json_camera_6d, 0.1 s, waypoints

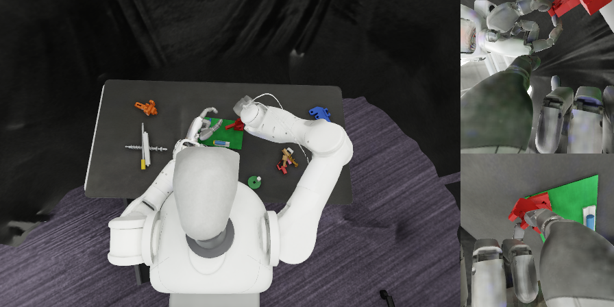R 64 -164 1249, 22 17 96, 40 88 -24, 10, tips -34 -89 192, -33 -105 191, -17 -77 100, 3 -78 93, 23 -84 83. L -53 -159 1212, 90 -39 18, -42 -85 30, 34, tips -46 73 199, -44 116 198, -20 75 101, 1 77 96, 18 80 85. Camera 1240, 1 -30 -95
{"right": {"position": [0.064, -0.164, 1.249], "rotation": [0.891, -0.438, -0.124, 0.400, 0.883, -0.245], "gripper": 0.010, "thumb": [-0.034, -0.089, 0.192], "index": [-0.033, -0.105, 0.191], "middle": [-0.017, -0.077, 0.100], "ring": [0.003, -0.078, 0.093], "little": [0.023, -0.084, 0.083]}, "left": {"position": [-0.053, -0.159, 1.212], "rotation": [-0.038, 0.346, 0.938, -0.425, -0.855, 0.298], "gripper": 0.034, "thumb": [-0.046, 0.073, 0.199], "index": [-0.044, 0.116, 0.198], "middle": [-0.020, 0.075, 0.101], "ring": [0.001, 0.077, 0.096], "little": [0.018, 0.080, 0.085]}}

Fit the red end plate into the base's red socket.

{"right": {"position": [0.065, -0.165, 1.251], "rotation": [0.887, -0.443, -0.132, 0.405, 0.882, -0.241], "gripper": 0.000, "thumb": [-0.034, -0.089, 0.192], "index": [-0.033, -0.105, 0.191], "middle": [-0.017, -0.077, 0.100], "ring": [0.003, -0.078, 0.093], "little": [0.023, -0.084, 0.083]}, "left": {"position": [-0.053, -0.159, 1.212], "rotation": [-0.038, 0.346, 0.937, -0.425, -0.855, 0.298], "gripper": 0.036, "thumb": [-0.046, 0.074, 0.198], "index": [-0.044, 0.115, 0.198], "middle": [-0.020, 0.075, 0.101], "ring": [0.001, 0.077, 0.096], "little": [0.018, 0.080, 0.085]}}
